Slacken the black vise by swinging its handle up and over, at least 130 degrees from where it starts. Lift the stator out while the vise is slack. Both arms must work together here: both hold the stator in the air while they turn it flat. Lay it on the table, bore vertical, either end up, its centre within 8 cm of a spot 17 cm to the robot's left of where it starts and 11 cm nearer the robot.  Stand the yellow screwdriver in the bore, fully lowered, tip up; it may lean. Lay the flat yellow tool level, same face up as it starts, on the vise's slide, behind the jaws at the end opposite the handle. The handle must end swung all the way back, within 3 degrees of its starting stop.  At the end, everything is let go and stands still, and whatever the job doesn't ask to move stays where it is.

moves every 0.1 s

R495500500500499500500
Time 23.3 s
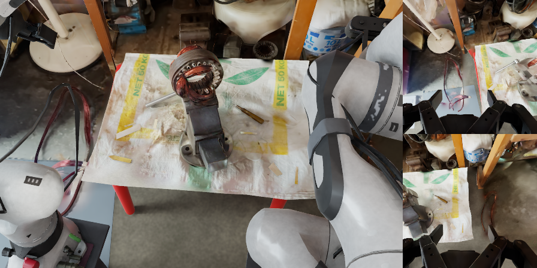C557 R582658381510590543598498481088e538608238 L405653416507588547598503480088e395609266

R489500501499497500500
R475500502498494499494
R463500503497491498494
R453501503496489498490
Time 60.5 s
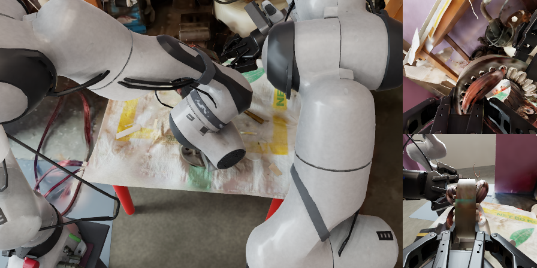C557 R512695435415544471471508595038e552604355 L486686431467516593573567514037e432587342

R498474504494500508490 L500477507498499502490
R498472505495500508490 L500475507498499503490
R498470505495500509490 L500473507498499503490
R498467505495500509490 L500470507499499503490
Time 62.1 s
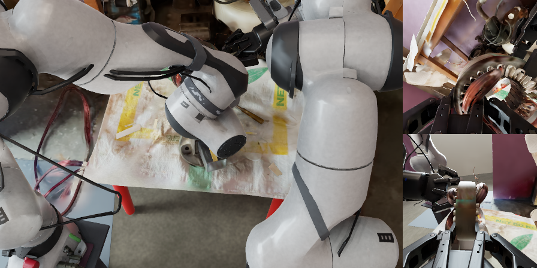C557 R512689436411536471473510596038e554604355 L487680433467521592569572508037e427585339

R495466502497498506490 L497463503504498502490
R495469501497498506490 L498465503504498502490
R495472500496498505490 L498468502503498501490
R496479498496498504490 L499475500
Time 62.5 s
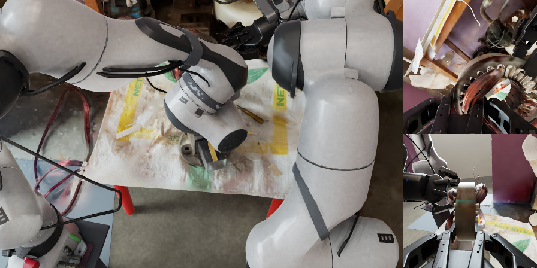C557 R511683438410533471472509596038e554604355 L486674434467518592568573510037e424584337

R497488496496499502490 L499485499
R497497495497499501490 L499494498
R498503495
R499505495 L501502498
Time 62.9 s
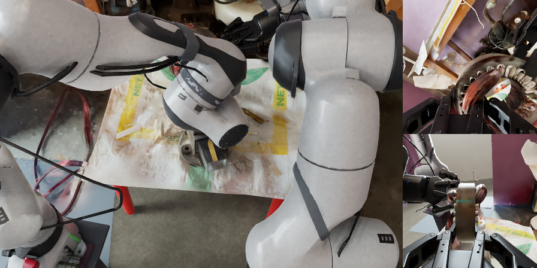C557 R510680437410531470472510595038e555604355 L486671434466518592568573511037e423583336

R499506496 L501502499
R500506496 L502502499
R500505497 L502502500
R500505498 L502501501
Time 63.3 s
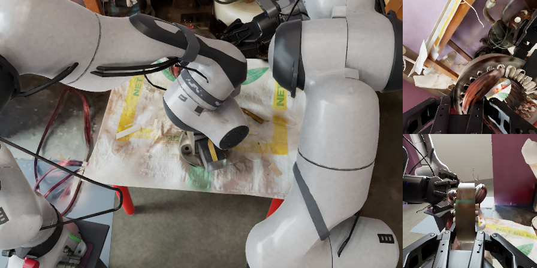C557 R510680437410530469471511595038e555604355 L486671433465518592567573511037e423584336

R500504498 L502501501
R500503499 L502500502
L502499502
L502498502
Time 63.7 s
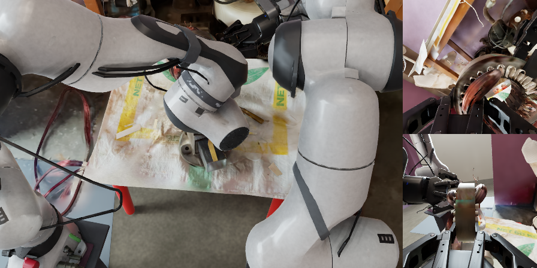C557 R510681437410530469471512595038e555604356 L486672433465518592567573511037e423584336

L502498502
L502498502
R499500499499500499490 L501498502499501499490
R498500498497500498490 L499498502497501499490
R495500496491500496490 L495499502491501497490
R491499493485500495490 L491499501485501496490
R487498491480500494490 L487500500478502494490
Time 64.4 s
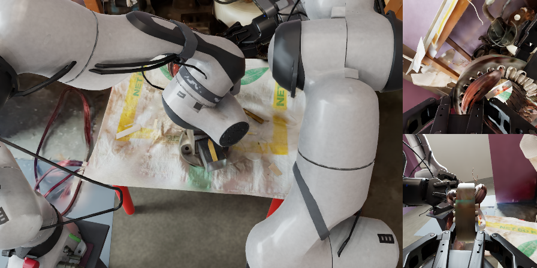C557 R510681436410530468474521594038e555604356 L485672433465524591569572508037e421583335

R484497489477499493490 L483499499474502493490
R482496488476498493490 L481499497472503492490
R481496488476498493490 L481500496472504492490
R481497488476497493490 L481501495472504491490
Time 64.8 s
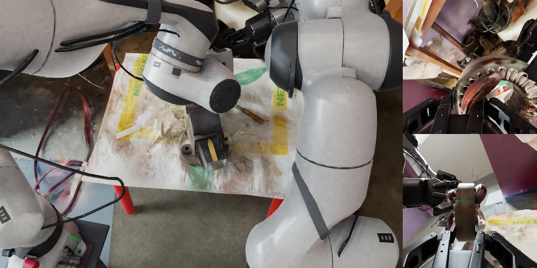C557 R505680433411527462477545586038e553605357 L480672433466547581573568491037e411581330

R483498488476497493490 L482502496472504491490
R484498489476498493490 L484503496472504490490
R485498490476498493490 L485504496473504489490
R486498490476498493490 L486504496473504489490
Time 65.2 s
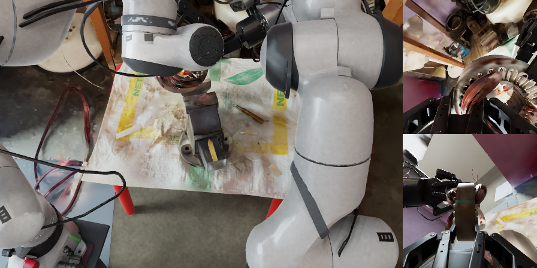C557 R500679429413522456481568571038e552607358 L474674431469569565576559473038e403581326

R487498491476499494490 L487504496474504488490
R488497492476499494490 L488504497474504488490
R489496493476499494490 L490503497475503487490
R491495494477500494490 L491502498475503487490
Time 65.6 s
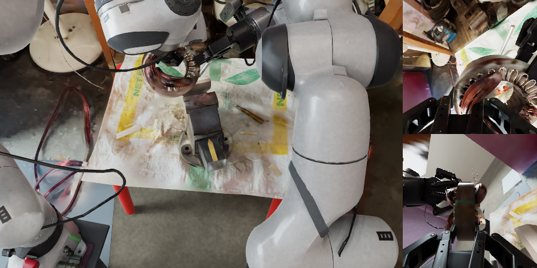C557 R495679425415516450487585551038e550608359 L468676428475586544580544459038e398581325

R492495495477500494490 L493502498476502487490
R492494494477500495490 L493501497476502487490
R492494494476501495490 L493500495476501488490
R493495494476501495490 L494500495476501488490
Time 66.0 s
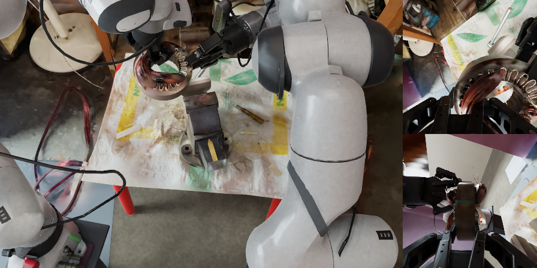C557 R490678422416510447494596528038e549609360 L463678426482596521582526449038e397581327

R494496494476502495490 L496501495476501488490
R496497496479502496490 L498501497478500489490
R498498498481503496490 L500500498481500489490
R501498500486503498490 L503499501486500491490
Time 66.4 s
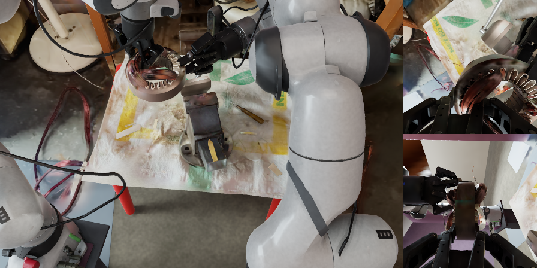C557 R486678419416503445499600507038e548610361 L460680423488599499583510444038e398581330

R504498502490503498490 L505498503490499492490
R506499504494503500528 L507496504494499493490
R507499505497502500528 L508495505497498493490
R507499505498502500528 L509495506498498494490
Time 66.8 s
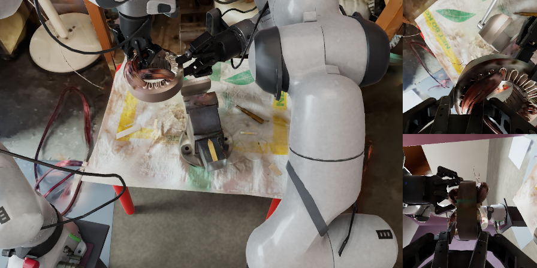C557 R485676418416500445500600500050e548610361 L459681422489599493582505443038e399581332

R507502507499502500519 L510494506499498493490
R507504508500503499510 L510492506500498493490
R507505509501503499500 L511491506500498493490
R505505508501503499500 L511490505500499493490
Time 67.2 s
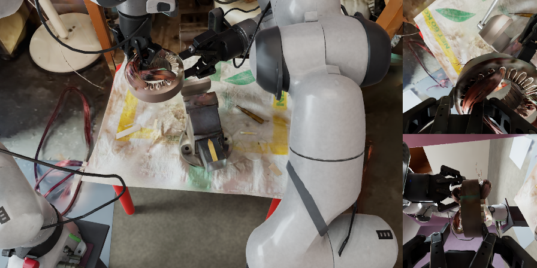C557 R487676418416499446499600499065e548610361 L459681423491599492583503444038e399581333

R502505505 L510492504501499494490
R498506503 L508494502501500496490
R495506502 L510494501501500496490
R495506501 L511494500501500496490
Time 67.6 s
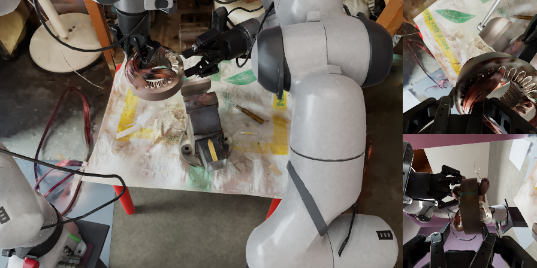C557 R488676419415499447499600499065e549610361 L459680424493599491584502445038e399581333

R495506501 L510495500501500497490
R495506502 L506496500
R500506504 L503498499
R504505505
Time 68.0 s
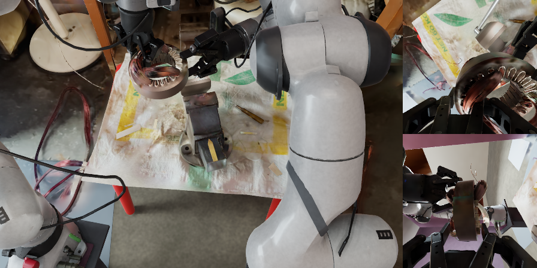C557 R487676419415500447500600500065e549610361 L461679424495600492583500445038e399581333

R514503510
R521503514
R522502514
R523501513
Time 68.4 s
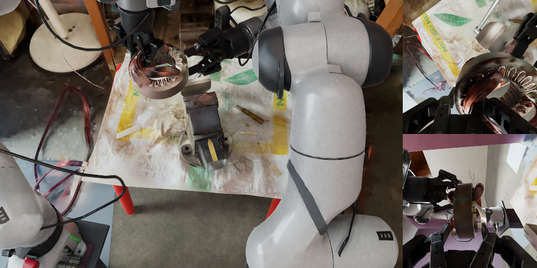C557 R491677423414501449501600501065e550611362 L461679424495600492583500445038e399581333

R522500510
R520499508499497500500
R519500507499497500500
R518500505499497500500
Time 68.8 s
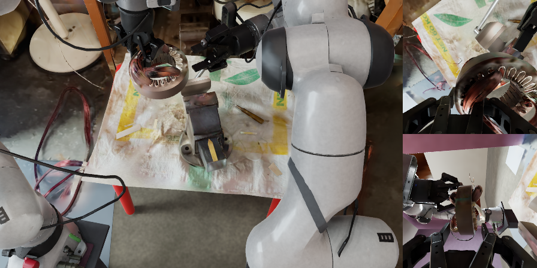C557 R494677426413501450500600501065e552613364 L462679424495600492583500445038e399581333

R516500503499496500500
R516500503499496500500 L498501499
R516500503499496500500 L498501499
R516500502499497500500
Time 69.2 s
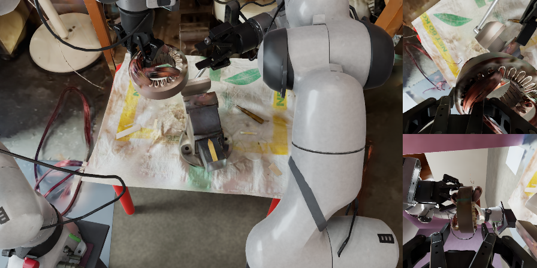C557 R497677427414500450500600501065e553615365 L461679423495600492583500445038e399581333

R514500501499497500500
R512500499499497500500
R510500498499496499500
R509500497499496499500
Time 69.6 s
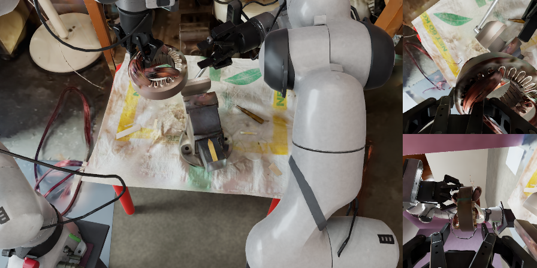C557 R498677428414500450500600501065e553616365 L461679423495600492583500445038e399581333

R508500497499496499500
R508500496499497500500
R508501497
R506501498
